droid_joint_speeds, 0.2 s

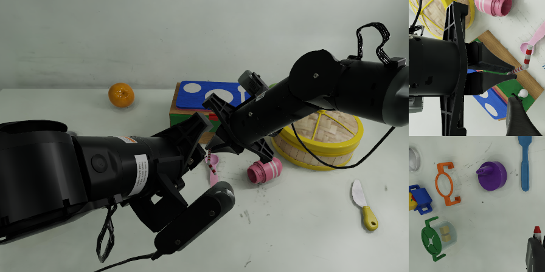R joints 30 101 -78 31 41 36, 357 -4 185, 30 56 -77, -29 -72 -63, 4. L joints -56 72 -56 38 34 69, 264 35 248, 67 -41 -62, -22 69 -69, 28. Camera 12 19 520, 74 -1 -67, -1 -100 1

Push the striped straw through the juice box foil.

[0.01, 0.00, 0.00, -0.01, -0.01, 0.02, 1.00, 0.00, 0.01, 0.00, 0.00, 0.00, -0.02, 0.73]
